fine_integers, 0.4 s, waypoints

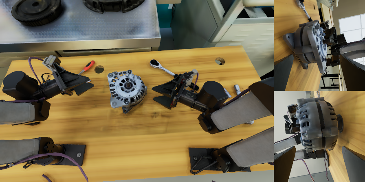R 237 -79 81, 49 85 -17, -10 -14 -98, 86. L 263 193 129, 55 -83 -5, -20 -19 96, 86. Camera 43 -16 541, 41 3 -91, 3 -100 -3
23709,-7876,8122,-16977,4673,-3691,8613,26286,19313,12883,16458,2562,6621,8594

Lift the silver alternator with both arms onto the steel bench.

23695,-7882,8109,-16976,4677,-3686,8636,23872,15341,8813,16613,4377,3457,8642
